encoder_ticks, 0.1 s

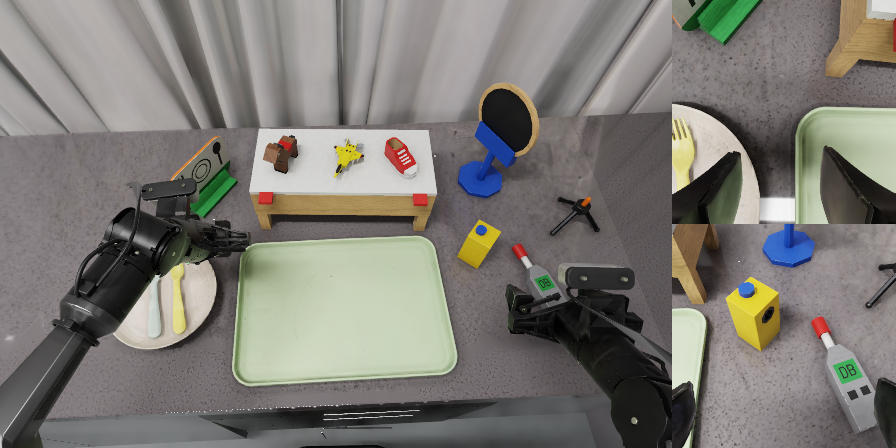R joints -12 38 -41 15 46 -16, 227 -302 168, 79 -1 -61, -2 -100 -1, 96. L joints -20 80 -72 10 58 -28, 335 198 137, 49 -1 -87, 4 -100 4, 42. Camera 4 -2 722, 53 0 -85, -2 -100 -1
1915,2480,1582,2217,2572,1861,96,1819,2954,1231,2166,2711,1731,42

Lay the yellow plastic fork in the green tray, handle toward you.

1915,2480,1582,2217,2572,1861,96,1853,2950,1289,2156,2709,1735,43
